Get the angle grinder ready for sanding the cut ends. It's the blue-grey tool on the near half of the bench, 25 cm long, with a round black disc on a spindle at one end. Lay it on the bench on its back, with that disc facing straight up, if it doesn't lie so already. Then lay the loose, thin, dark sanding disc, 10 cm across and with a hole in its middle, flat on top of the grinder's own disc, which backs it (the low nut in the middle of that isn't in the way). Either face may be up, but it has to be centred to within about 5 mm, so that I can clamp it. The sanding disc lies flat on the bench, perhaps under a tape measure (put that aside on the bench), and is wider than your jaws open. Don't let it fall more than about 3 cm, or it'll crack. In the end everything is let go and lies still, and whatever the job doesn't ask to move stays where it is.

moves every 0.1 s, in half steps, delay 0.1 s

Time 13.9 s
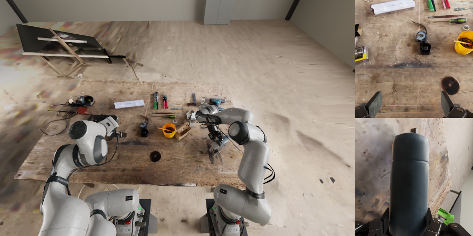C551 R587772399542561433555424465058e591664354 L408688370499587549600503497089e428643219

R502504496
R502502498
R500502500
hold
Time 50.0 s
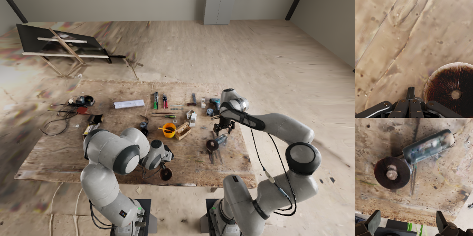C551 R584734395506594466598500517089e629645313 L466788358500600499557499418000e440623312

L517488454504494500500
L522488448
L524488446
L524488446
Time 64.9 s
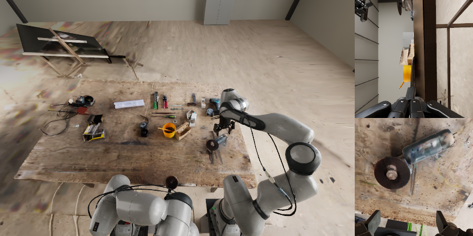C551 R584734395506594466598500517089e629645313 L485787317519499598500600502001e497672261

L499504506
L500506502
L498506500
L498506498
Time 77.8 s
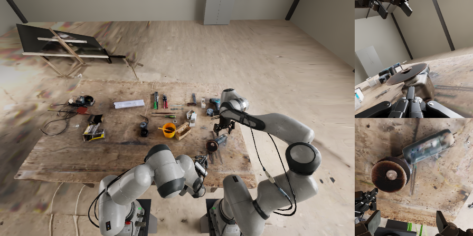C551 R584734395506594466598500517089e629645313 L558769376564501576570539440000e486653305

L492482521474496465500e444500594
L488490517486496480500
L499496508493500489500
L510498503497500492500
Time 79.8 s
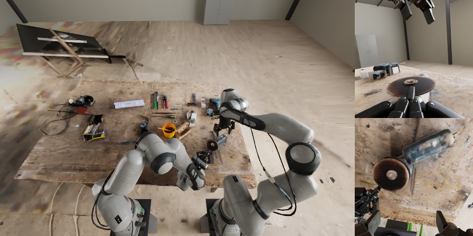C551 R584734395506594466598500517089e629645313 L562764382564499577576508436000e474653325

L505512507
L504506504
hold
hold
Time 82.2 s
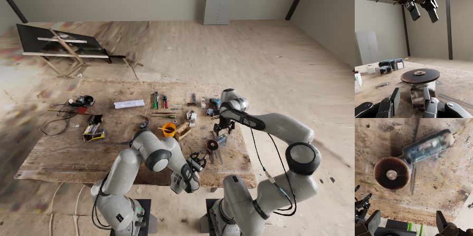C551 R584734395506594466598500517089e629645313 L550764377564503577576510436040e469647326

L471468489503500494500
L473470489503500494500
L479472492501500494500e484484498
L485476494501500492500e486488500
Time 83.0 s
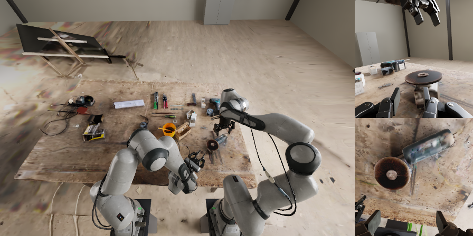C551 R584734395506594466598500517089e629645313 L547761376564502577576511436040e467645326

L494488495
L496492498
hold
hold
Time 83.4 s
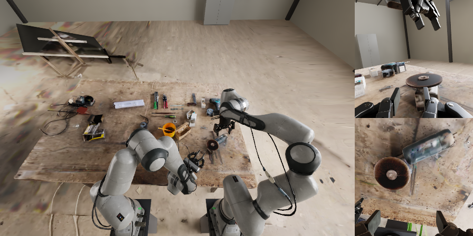C551 R584734395506594466598500517089e629645313 L546759375564500577576510436040e466644325

hold
L502504502
L502504502
L502504502
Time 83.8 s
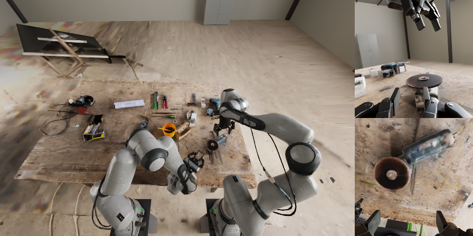C551 R584734395506594466598500517089e629645313 L546759375564500577576509436040e466644325

L502504502
L502504502
L502504502
L502504502
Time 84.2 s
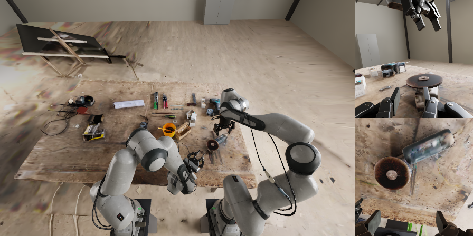C551 R584734395506594466598500517089e629645313 L546759375564500577576509436040e466644325

L502504502
L502504502
L502504502
L502504500
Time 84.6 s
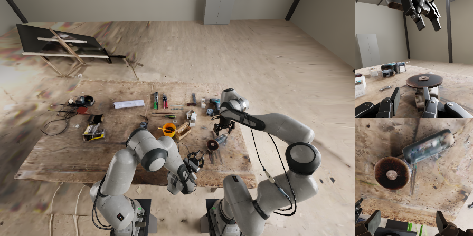C551 R584734395506594466598500517089e629645313 L546759375564500577577509436040e466644325

L502504500
L502504500
L502504500
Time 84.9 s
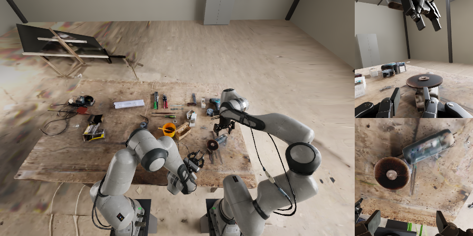C551 R584734395506594466598500517089e629645313 L546759375564500577577509436040e466644325

L502504500
L502504500
done
